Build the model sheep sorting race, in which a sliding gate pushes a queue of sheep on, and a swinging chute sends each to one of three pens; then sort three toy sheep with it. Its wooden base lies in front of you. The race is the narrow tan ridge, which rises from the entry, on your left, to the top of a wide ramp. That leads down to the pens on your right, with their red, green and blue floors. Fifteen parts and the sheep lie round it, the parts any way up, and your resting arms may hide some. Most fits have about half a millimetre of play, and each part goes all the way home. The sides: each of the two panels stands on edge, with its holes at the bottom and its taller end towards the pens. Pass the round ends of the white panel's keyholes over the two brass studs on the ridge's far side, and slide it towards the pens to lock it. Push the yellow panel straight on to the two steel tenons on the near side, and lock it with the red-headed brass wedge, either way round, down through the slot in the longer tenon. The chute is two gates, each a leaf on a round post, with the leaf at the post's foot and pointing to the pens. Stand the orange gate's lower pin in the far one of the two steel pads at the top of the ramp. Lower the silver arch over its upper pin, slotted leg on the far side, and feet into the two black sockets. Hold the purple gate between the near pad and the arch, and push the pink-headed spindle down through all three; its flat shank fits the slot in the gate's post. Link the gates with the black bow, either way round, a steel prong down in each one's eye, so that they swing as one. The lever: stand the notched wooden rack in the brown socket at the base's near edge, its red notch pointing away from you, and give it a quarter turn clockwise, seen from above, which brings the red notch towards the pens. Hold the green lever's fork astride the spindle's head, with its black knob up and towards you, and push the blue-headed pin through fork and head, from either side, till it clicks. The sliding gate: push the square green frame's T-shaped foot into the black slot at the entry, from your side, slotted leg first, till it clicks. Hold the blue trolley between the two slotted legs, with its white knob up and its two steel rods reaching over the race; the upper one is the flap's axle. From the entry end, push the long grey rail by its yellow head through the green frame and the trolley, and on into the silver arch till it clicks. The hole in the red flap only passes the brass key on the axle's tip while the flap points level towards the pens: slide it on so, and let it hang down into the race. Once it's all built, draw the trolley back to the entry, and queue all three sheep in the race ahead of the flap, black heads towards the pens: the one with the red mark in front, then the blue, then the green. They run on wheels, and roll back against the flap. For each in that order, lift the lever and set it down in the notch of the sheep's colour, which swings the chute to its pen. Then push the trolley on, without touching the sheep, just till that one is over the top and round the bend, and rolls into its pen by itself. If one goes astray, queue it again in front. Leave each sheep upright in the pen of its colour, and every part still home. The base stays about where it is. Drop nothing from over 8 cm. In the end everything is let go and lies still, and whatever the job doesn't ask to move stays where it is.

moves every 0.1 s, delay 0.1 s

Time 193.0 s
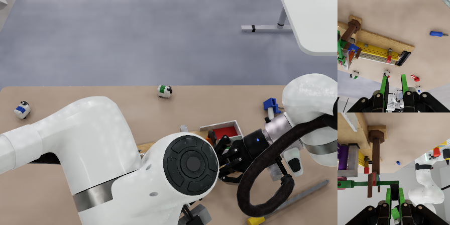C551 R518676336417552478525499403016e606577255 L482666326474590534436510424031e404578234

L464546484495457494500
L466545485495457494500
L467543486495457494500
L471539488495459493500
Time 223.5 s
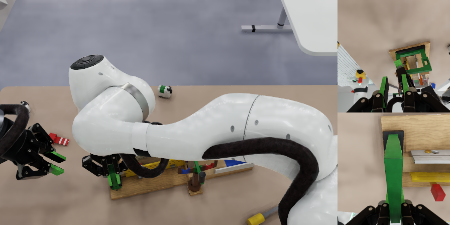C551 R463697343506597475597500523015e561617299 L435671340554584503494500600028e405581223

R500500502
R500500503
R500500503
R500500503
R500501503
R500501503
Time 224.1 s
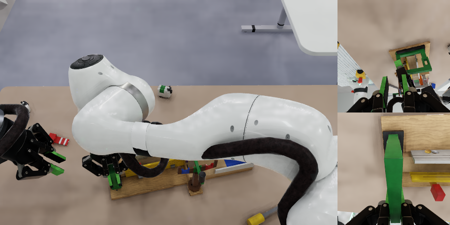C551 R463696343506597475597500523015e561617300 L435671340554584503494500600028e405581223

R500501503
R500501503
R500501503
R500501503
R500501503
R500501503
R500501503
R500501503
R500501503
R500500502500500500514
R500500501500500500513
R500499501500500500513
R499498498500500500506
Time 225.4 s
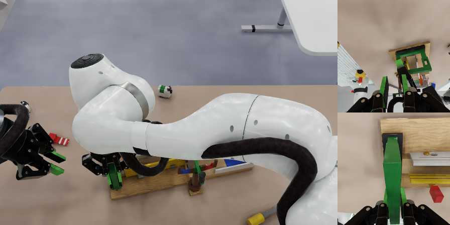C551 R463697344506597475597499523025e561617300 L435671340554584503494500600028e405581223

R498491498
R499485500
R500469503
R500457504
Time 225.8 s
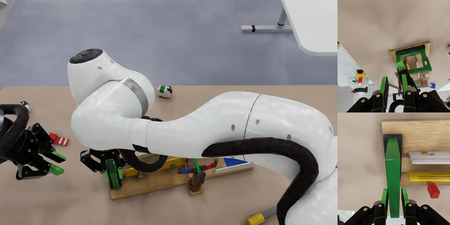C551 R463692345506597476597500523028e561617299 L435671340554584503494500600028e405581223

R512444507
R523440510
R539446516499501501500
R547454518500501501500
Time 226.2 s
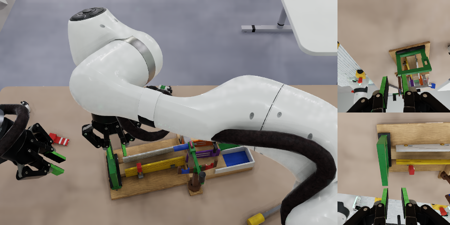C551 R471667352506597477598500522028e565612298 L435671340554584503494500600028e405581223

R556468520503502504500
R556473520506503506500
R562482519508504508500
R563486519508505509500
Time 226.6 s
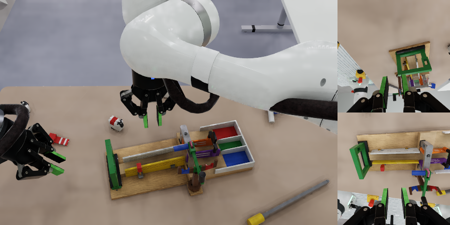C551 R495654363497599485598505518028e583594291 L435671340554584503494500600028e405581223

R562494520508505509500
R561497521508505509500
R560501521509505509500
R561503521509505510500
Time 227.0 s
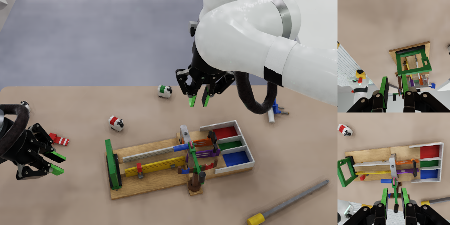C551 R519651374486599497598515512028e597582277 L435671340554584503494500600028e405581223

R561509520509505509500
R561512521509504509500
R559518520509504509500
R558521520508504509500
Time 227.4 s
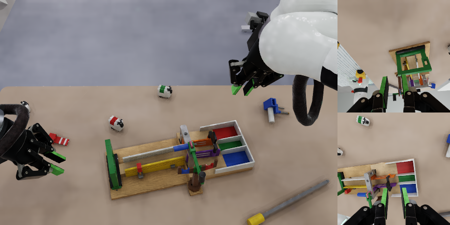C551 R549655386472595515596527508028e606578265 L435671340554584503494500600028e405581223

R555528519507504508500
R552531520507504508500
R547540518505502505500
R544547516502501503500
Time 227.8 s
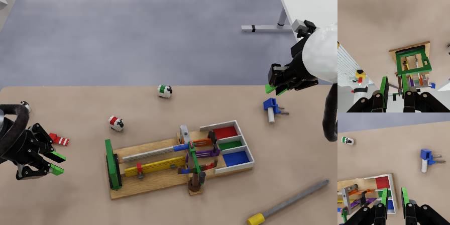C551 R573668395464590526593535506028e609578266 L435671340554584503494500600028e405581223

R531554513
R524557510
R510547504
R502536501
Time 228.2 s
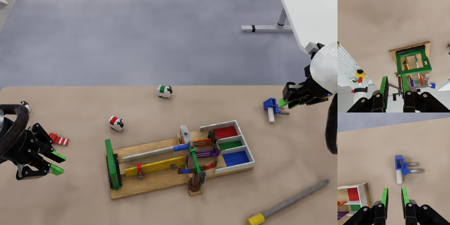C551 R585688400464590526593536506028e610580275 L435671340554584503494500600028e405581223

R497514499
R497504498
R497498497
R497499496
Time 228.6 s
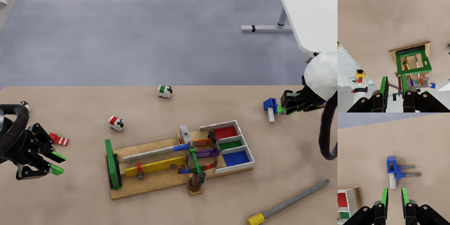C551 R585694401464589526593536506028e610581280 L435671340554584503494500600028e405581223

R497500496
R497500497
R497500497
R498500498
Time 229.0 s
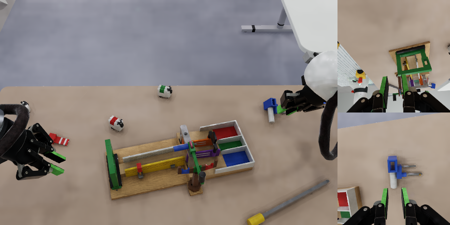C551 R585694400463589526593536506028e609581280 L435671340554584503494500600028e405581223

R499500498
R499500498
R499500498
R499500498
R499500498
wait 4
R498504502
R496509503500499499500
R494516507
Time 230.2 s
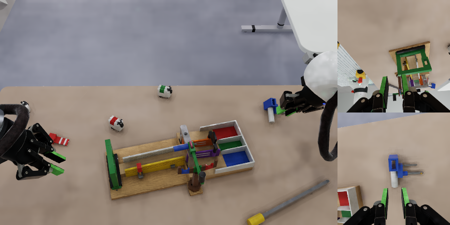C551 R584695400463589525593537506028e609582280 L435671340554584503494500600028e405581223

R492519509501498499500
R492519509
R493517507
R495512505
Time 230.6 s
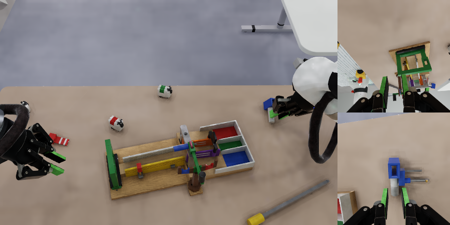C551 R581702402463590525593536507028e608584286 L435671340554584503494500600028e405581223

R496508504
R498504504
R499504503
R499503502500500500472
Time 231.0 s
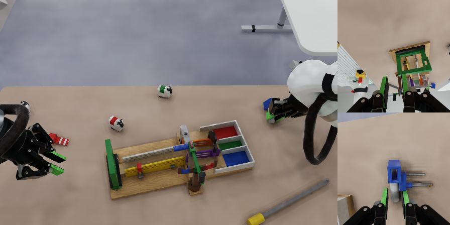C551 R580705403463590525593536507028e608585288 L435671340554584503494500600028e405581223

R499501502500500500472
R500500502500500500474
R500501502500500500484
R500501501500500499484
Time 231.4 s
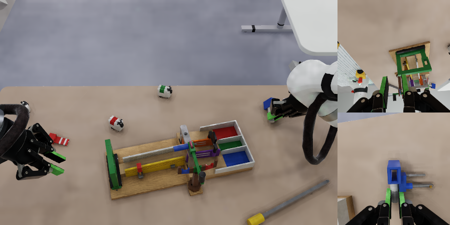C551 R579706403463590525593536507016e607585288 L435671340554584503494500600028e405581223

R500500501500500499484
hold
hold
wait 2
R500493501
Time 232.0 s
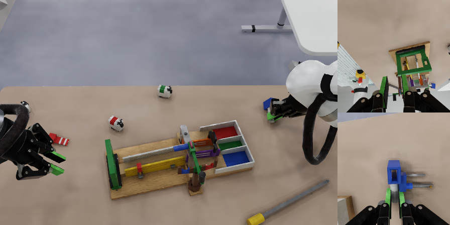C551 R579706403464590525593535507016e607585288 L435671340554584503494500600028e405581223

R500486501
R500475500
R500469499
R500480499
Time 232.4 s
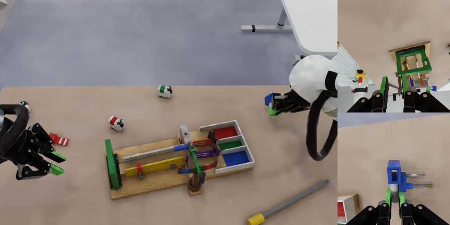C551 R579699404464590525593535507016e608584286 L435671340554584503494500600028e405581223

R500495499
R501505500
R500502501
R499498500
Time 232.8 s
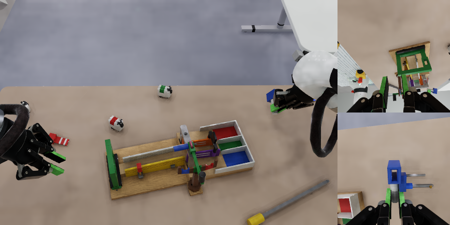C551 R580696404464590525593535507016e608583283 L435671340554584503494500600028e405581223

hold
hold
hold
R493496495499499503490 L504497503504506500500
R485491490498498505490 L508494505509511500500
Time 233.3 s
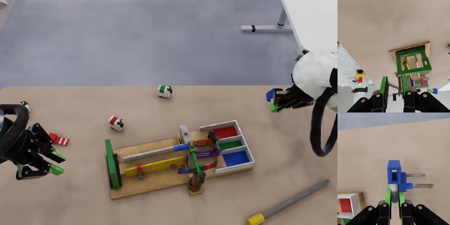C551 R579695403463590524593536507016e608582282 L436670340554584504498497600028e404581223

R471481483498497507490 L525483515516519499505
R463476479497497507490 L538474521521525499505
R456473475497498507490 L549467527522526499511
R457473475497498507490 L549469529522526499507
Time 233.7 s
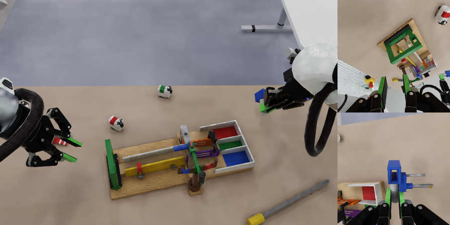C551 R566687396454587520589545510016e608581277 L447662346556583508526474593034e402581225

R456474474497498507490 L551469530522526498513
R456473474497498507490 L551469530521525498508
R456473474497497506490 L552470530521525499512
R456472474497497506490 L552472530521525499507
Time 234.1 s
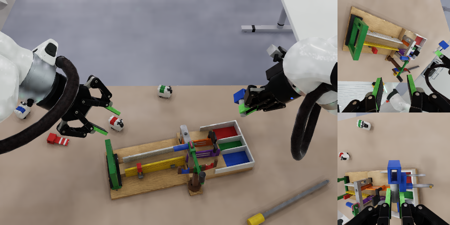C551 R545674384444582513583555511016e607578268 L471647360561578512560444557050e402578237

R456472475497498506490 L555475530522526499508
R456472475497498507490 L555477529523528499500
R456473475497498507490 L548493523519523499500
R456473476497498507490 L540507517514517498500
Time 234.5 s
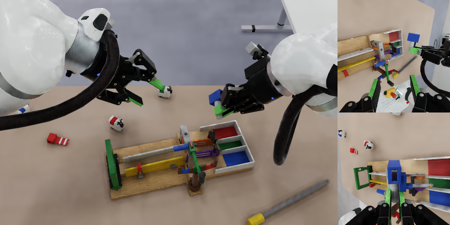C551 R526662373436576508576563511016e606577261 L494639371566574511574433511058e407577250

R458474477497497507490 L523514508508509499500
R459475477497497507490 L514509503502502499500
R471481484497498506490 L503502500
R479487489498498506490
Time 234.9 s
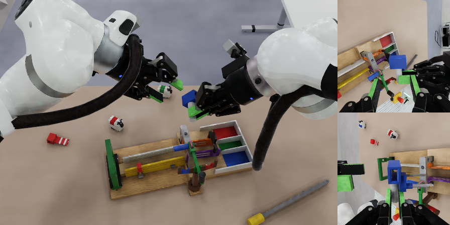C551 R509652364428570502569571512016e606577258 L501644373567573511573432501058e411578256

R492495496499499503490
R498499500
hold
hold
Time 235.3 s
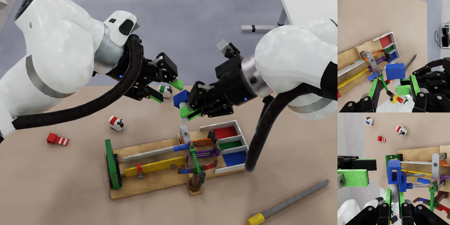C551 R507650362426568500567573512016e606577258 L501644373568573511573432501058e411578256

hold
L506505501
L511510501501501500500
L514513502
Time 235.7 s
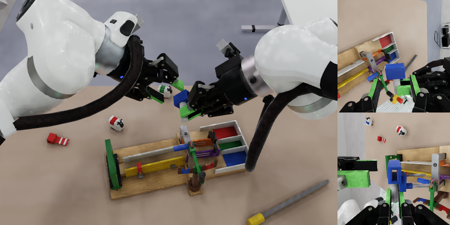C551 R507650363427568501567573512016e606577258 L503646373568573511573432500058e411578257

L510511503
L507507502
L506505502
L506504501
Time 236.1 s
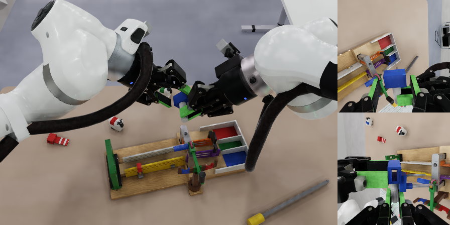C551 R507650363427568501567573512016e606577258 L506649373568573511573432500058e413578260

L505504502
L505505502
L505505502
L505504501
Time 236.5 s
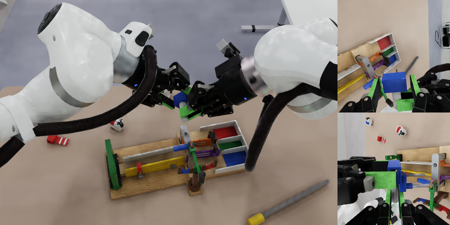C551 R507650363427568501567573512016e606577258 L508651374568573511573432500058e414579261

L503502501501500500460
L501500501501500500460
L500500501500500500460
L500500500500500500460
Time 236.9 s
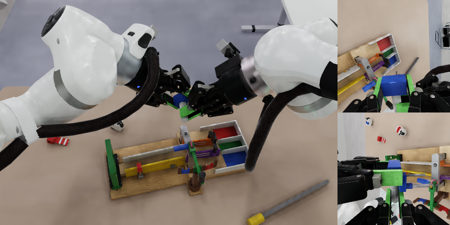C551 R507650363427568501568573512016e606577258 L509652374568573512573432499041e414579261

L500500500500500500460
L500500500500500500460
L500500500500500500460
hold
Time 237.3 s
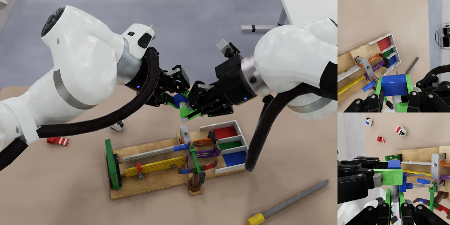C551 R507650363427568501568573512016e606577258 L509652374568573512573432499041e414579261

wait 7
R501499500500500501514
R501499500500500501512
R502498500500500500512
R503498500500500500506
